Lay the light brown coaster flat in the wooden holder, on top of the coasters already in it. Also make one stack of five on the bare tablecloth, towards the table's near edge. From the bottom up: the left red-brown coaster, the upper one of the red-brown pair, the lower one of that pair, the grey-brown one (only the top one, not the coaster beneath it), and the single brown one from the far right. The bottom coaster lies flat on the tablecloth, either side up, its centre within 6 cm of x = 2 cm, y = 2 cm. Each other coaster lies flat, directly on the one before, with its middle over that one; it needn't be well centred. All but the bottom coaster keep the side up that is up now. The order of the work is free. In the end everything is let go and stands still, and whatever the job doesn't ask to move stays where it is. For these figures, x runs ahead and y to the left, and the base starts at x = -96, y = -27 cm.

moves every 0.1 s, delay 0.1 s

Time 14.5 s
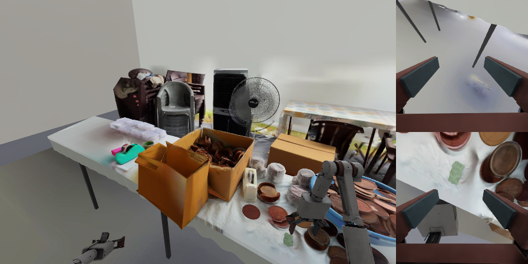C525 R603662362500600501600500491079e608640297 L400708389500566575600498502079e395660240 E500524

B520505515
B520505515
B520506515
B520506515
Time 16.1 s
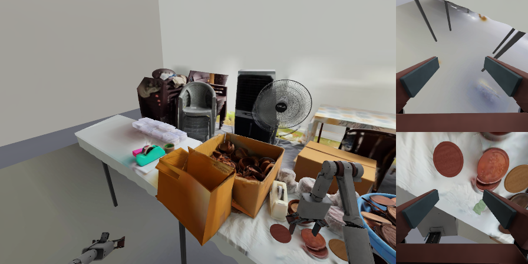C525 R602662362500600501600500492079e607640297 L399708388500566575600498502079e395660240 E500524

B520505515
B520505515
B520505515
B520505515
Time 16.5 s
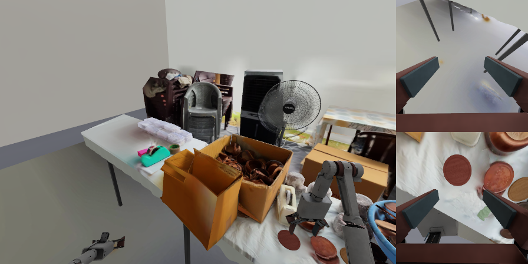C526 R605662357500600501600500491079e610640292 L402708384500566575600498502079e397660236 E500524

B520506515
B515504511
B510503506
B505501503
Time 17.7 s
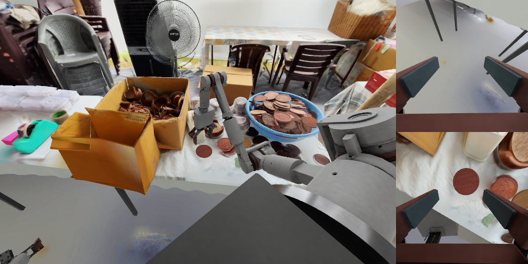C544 R504660393499600501584500554079e547638345 L326706290454566559578498563079e414657170 E460544

E460500
E493500
hold
hold
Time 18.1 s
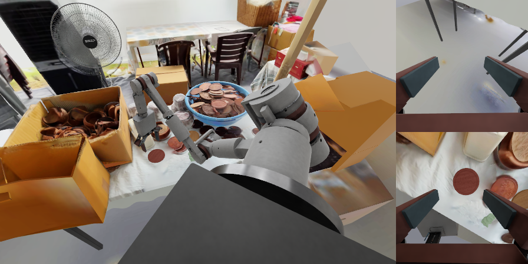C544 R446657386499600501558500582079e506635358 L321703224435566538549498587079e447655146 E440544

R509511498500500500493
R517521495500500501492
R525532492500500500494
R529538491
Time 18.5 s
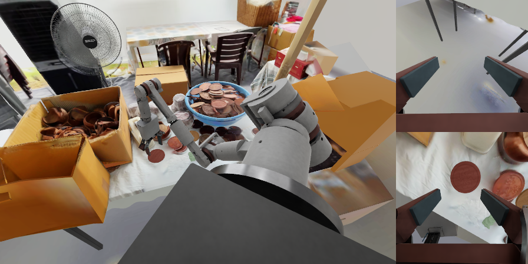C544 R451664384499600501557500582072e511639355 L321703224435566538549498587079e447655146 E440544

R522536493499501499505
R514532495499501500505
R502519500
R493508506
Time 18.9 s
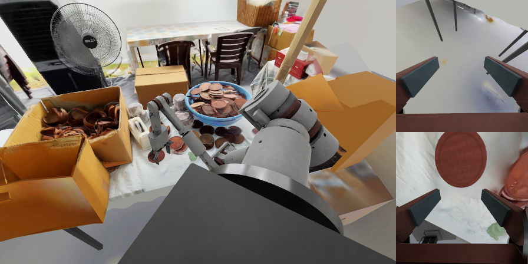C544 R458678382499600501558500582075e523645349 L321703224435566538549498587079e447655146 E440544

R493502505
hold
hold
hold
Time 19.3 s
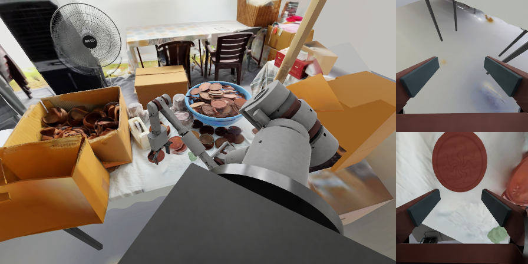C544 R457679384499600500558501581075e522645350 L321703224435566538549498587079e447655146 E440544

R498502500
R497504501501500499500
R497505501
R498505500
R499504499
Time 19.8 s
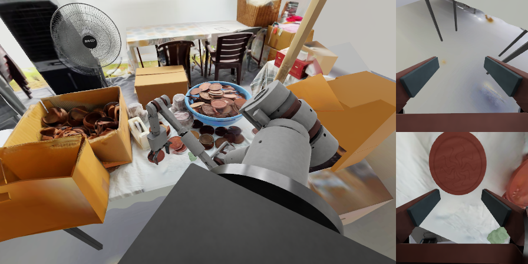C544 R456681385499600501559499581075e522645350 L321703224435566538549498587079e447655146 E440544

R500503500
R498501502
R495500504
R493500504
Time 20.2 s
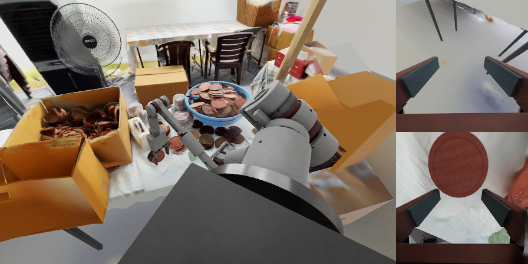C544 R455682385500600501559499581075e522645350 L321703224435566538549498587079e447655146 E440544

R494500504
R496499503
R497499501
R498499500500500500484
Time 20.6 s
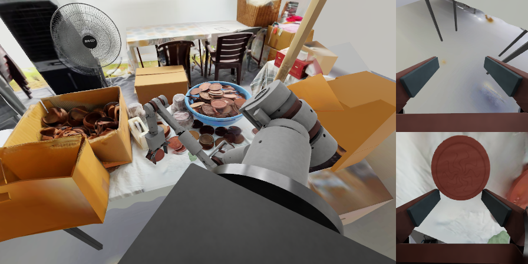C544 R453682387500600501559499581075e520644350 L321703224435566538549498587079e447655146 E440544

R500500500500500500484
R500500500500500500486
R500500500500500500486
R500499500500500500486
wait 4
R501493498
R502486495
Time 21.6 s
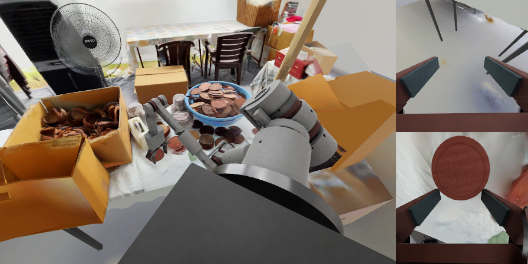C544 R453682387500600501559499581074e520644350 L321703224435566538549498587079e447655146 E440544

R511485483500502500490
R519487471500504501490
R522497470500504501490
R522505473499503500490
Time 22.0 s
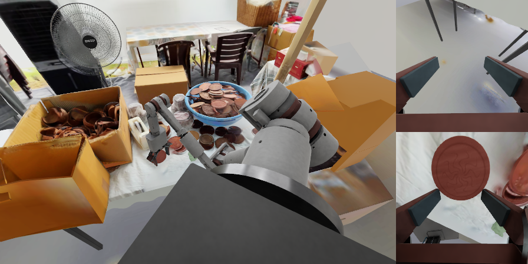C544 R458676378500600501561499579074e522646347 L321703224435566538549498587079e447655146 E440544

R513505485
R504502496
hold
hold
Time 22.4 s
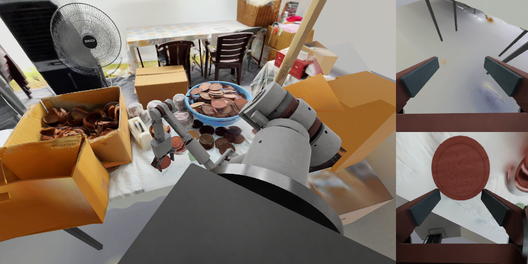C544 R464678373501600500563499578074e527649342 L321703224435566538549498587079e447655146 E440544

R506503493
R511506485501501500490
R510508486
R507508489
R505507494
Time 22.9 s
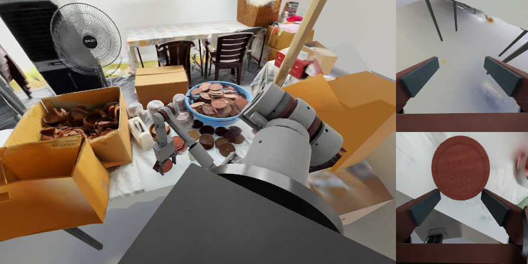C544 R466680368500600501564500577074e530650339 L321703224435566538549498587079e447655146 E440544

R503507497
R501504498500500500514
R500501499500500500505
hold
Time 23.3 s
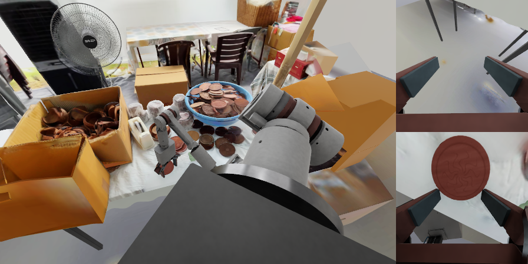C544 R467682367499600501564500577075e532651337 L321703224435566538549498587079e447655146 E440544

hold
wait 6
R503493501
R507487501
R510485517499500499495
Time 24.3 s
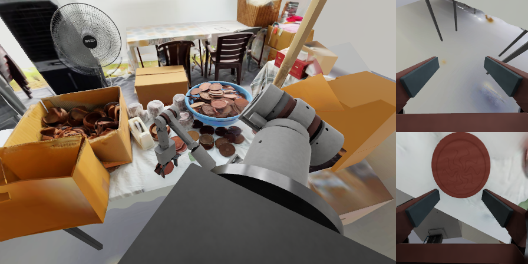C544 R468681366500600501564499577076e532651338 L321703224435566538549498587079e447655146 E440544

R512484533499501499495
R516487545499501499500
R519492551498501498500
R521497553498501498505
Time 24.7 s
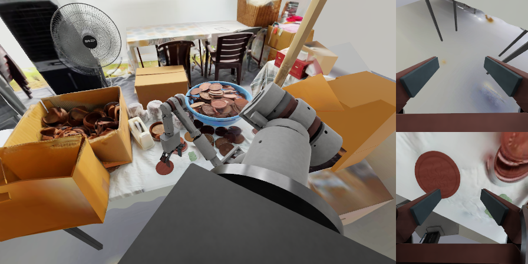C544 R474675380502600499564500577073e533648348 L321703224435566538549498587079e447655146 E440544

R521500553499501498505
R518503545
R515505538499501498500
R503504523
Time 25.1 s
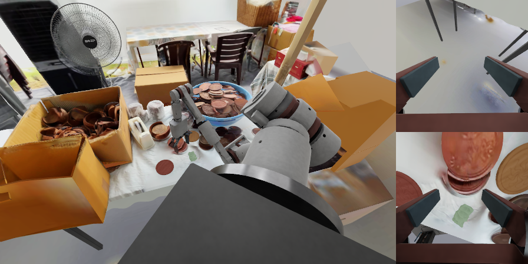C544 R482676401505600497565499576076e536643360 L321703224435566538549498587079e447655146 E440544

R493503512
R494501505
hold
hold
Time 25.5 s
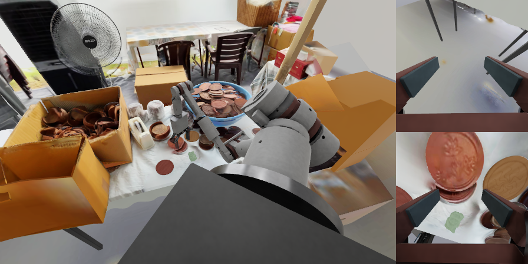C544 R482677407505600496566499576076e536641364 L321703224435566538549498587079e447655146 E440544

hold
R496502498
R492505497
R493506497
R496506498
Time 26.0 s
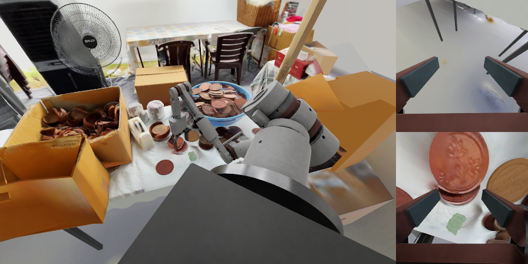C544 R480678406505600496565500576076e535642363 L321703224435566538549498587079e447655146 E440544

R498505499
R499504499
R498502502
R496500504
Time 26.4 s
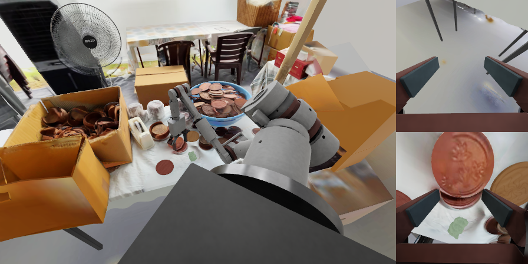C544 R478680406505600496565500576076e534642362 L321703224435566538549498587079e447655146 E440544

R495499504
R495499504
R496500503
R498500502
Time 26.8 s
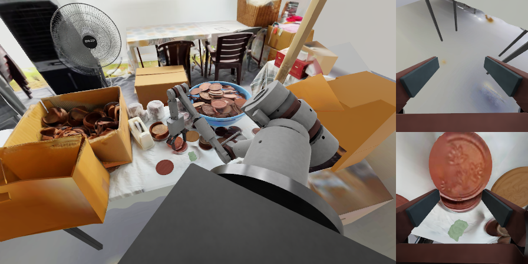C544 R477680407505600496565500576076e533641363 L321703224435566538549498587079e447655146 E440544

R499499501500500501483
R499499500500500501483
R500500500500500500485
R500500500500500500485
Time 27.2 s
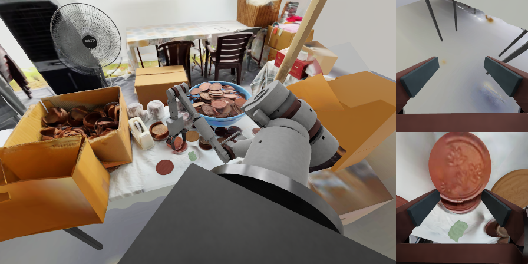C544 R476680408505600496565500576075e532641363 L321703224435566538549498587079e447655146 E440544

R500500500500500500485
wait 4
R500491496
R501483492500501500490
R497483474501504501490
R493484456502506502490
R488491447502507502490
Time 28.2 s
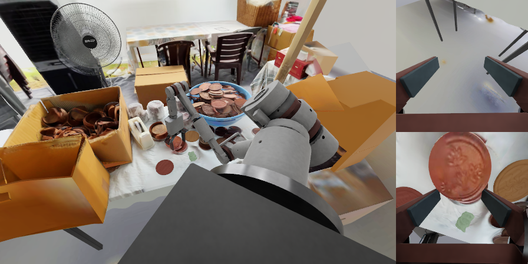C544 R475674400503600497568500573075e530642360 L321703224435566538549498587079e447655146 E440544

R484499443502507502490
R483505448502505502490
R486510456501505501490
R494507476
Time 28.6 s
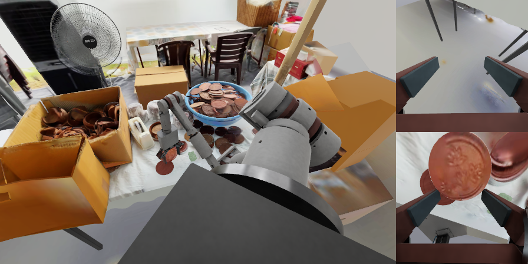C544 R470675378501600499576500565075e528648346 L321703224435566538549498587079e447655146 E440544

R499502494
hold
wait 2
R498502490
R496505481501499500490
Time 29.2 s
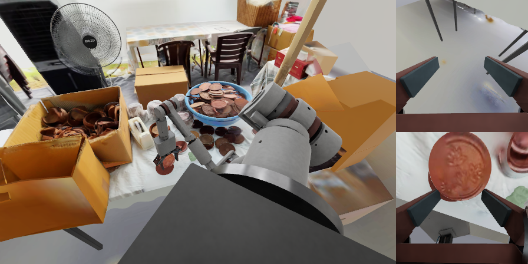C544 R468676372501600499577500564075e527649341 L321703224435566538549498587079e447655146 E440544

R497507482
R498508486
R499508492
R500507496
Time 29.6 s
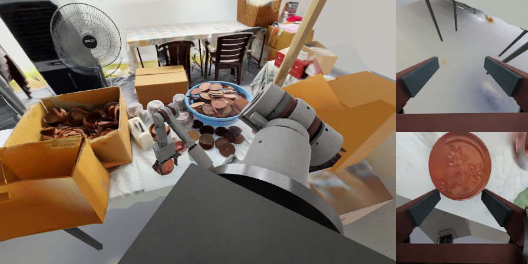C544 R467679367501600500576499565075e528651336 L321703224435566538549498587079e447655146 E440544

R501504498500500500514
hold
hold
hold
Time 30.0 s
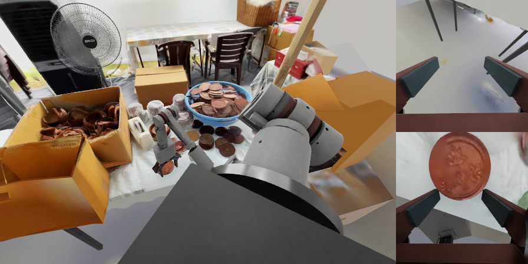C544 R467681366501600500576499565076e529651335 L321703224435566538549498587079e447655146 E440544

hold
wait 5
R502494499
R505488499
R509486512500503500495
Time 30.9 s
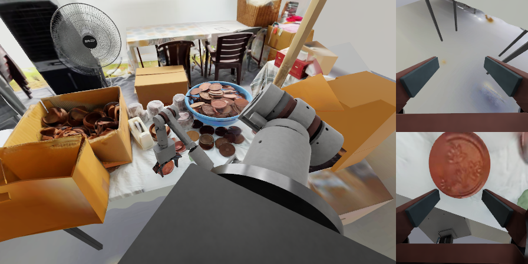C544 R468679365501600500576499565076e529651336 L321703224435566538549498587079e447655146 E440544

R512485524500506500495
R517489536501509500500
R521494544501510501500
R523500545500511501504
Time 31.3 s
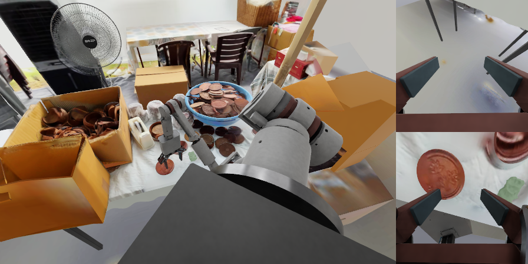C544 R474674376501600501582499557072e530650341 L321703224435566538549498587079e447655146 E440544

R523505544500511500500
R519509536500508500500
R515511529500506500500
R506508520500504500500
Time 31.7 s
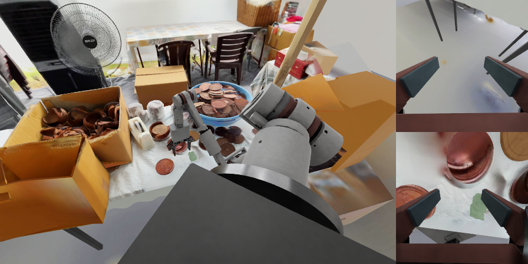C544 R482677393500600501589500545075e535648348 L321703224435566538549498587079e447655146 E440544

R497504514
R497502507
hold
hold
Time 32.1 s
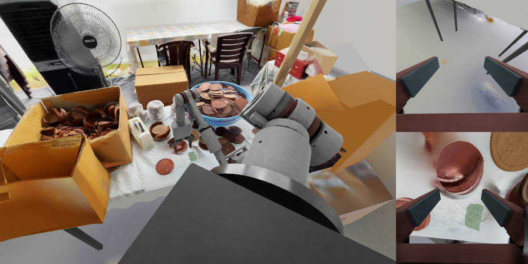C544 R482679398499600501590500543075e535648350 L321703224435566538549498587079e447655146 E440544

hold
R500501500
R499504500
R500505500
R500506500
R500505500
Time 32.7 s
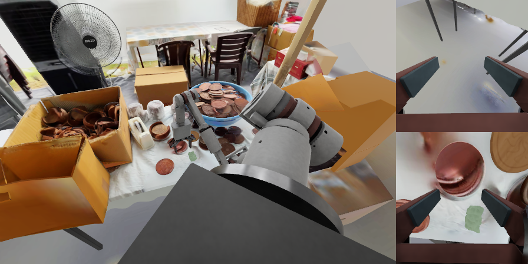C544 R482680399499600501590500543075e536648349 L321703224435566538549498587079e447655146 E440544

R500503500
R499501503
R497500506
R496500507
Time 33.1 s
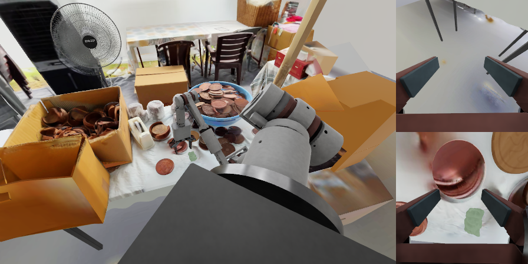C544 R482682400500600501590500543075e536648349 L321703224435566538549498587079e447655146 E440544

R497499507
R498499505
R498500503
R499500501500499500484
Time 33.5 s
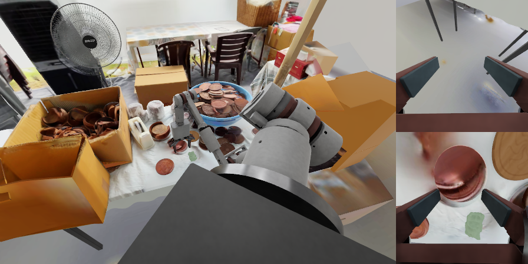C544 R481682402499600500590500543075e535647351 L321703224435566538549498587079e447655146 E440544

R500499501500500500484
R500499500500500500486
R500500500500500500486
R500500500500500500486
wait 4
R499491498
R497483496
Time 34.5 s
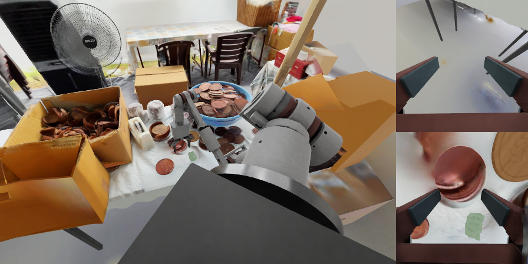C544 R481682401500600500590500543074e534647351 L321703224435566538549498587079e447655146 E440544

R489482480500504500490
R482483465500507500490
R476489454500507501490
R473494449501508501490
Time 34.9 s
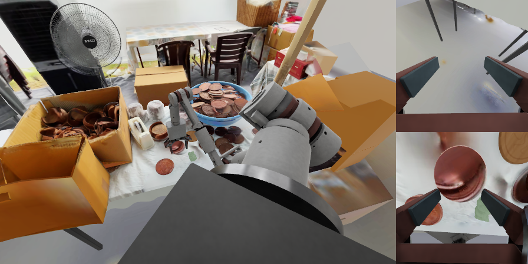C544 R476675392500600500593500536074e528647348 L321703224435566538549498587079e447655146 E440544

R477498454500507501490
R480500460499505501490
R489501478
R497500494
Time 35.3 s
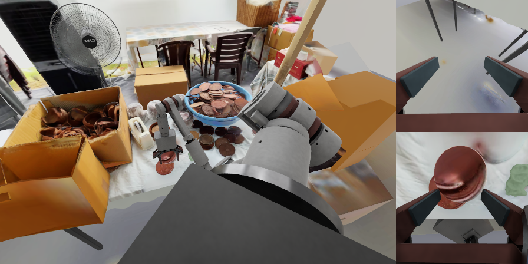C544 R467674374499600500596501527074e521649336 L321703224435566538549498587079e447655146 E440544

hold
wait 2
R496503491
R492506483
R493507484500500499490
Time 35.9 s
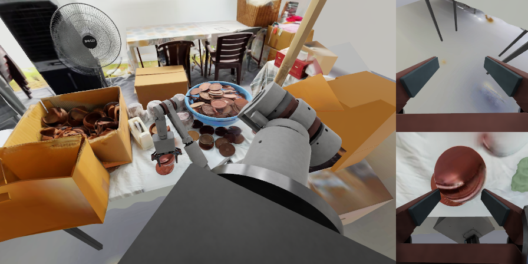C544 R466675371499600500596501526074e521649333 L321703224435566538549498587079e447655146 E440544

R495507487
R497507492
R498508496
R500504499500500500514
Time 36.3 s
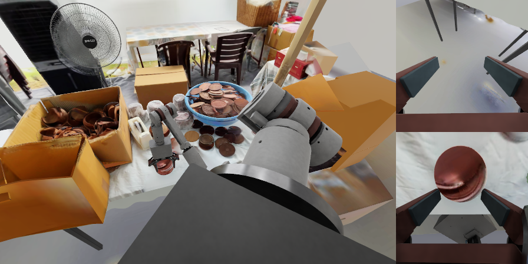C544 R463677367499600501596500527074e521650329 L321703224435566538549498587079e447655146 E440544

R500501499500500500505
hold
hold
hold
